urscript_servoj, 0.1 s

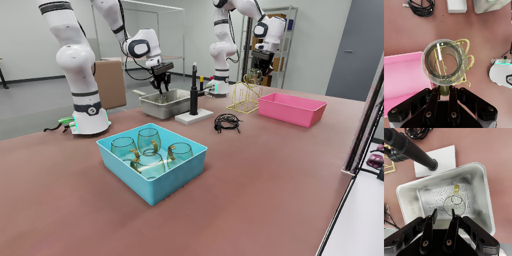R joints 57 -12 34 -160 16 164 83, 21 -87 145, 3 24 -97, -9 -97 -24, 44. L joints -6 -11 -8 -144 -5 123 89, 384 427 206, -18 -1 -98, -97 17 18, 18. Camera 990 -823 429, -64 65 -40, 71 70 1
servoj([0.9900, -0.2160, 0.5888, -2.7987, 0.2827, 2.8579, 1.4407]) # right
rq_move(128) # right
servoj([-0.1116, -0.1913, -0.1346, -2.5140, -0.0861, 2.1476, 1.5599]) # left
rq_move(203) # left

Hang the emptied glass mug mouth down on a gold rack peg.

servoj([0.9850, -0.2181, 0.5896, -2.7977, 0.2786, 2.8497, 1.4444]) # right
rq_move(127) # right
servoj([-0.1037, -0.2044, -0.0781, -2.5638, -0.1504, 2.2299, 1.7383]) # left
rq_move(254) # left
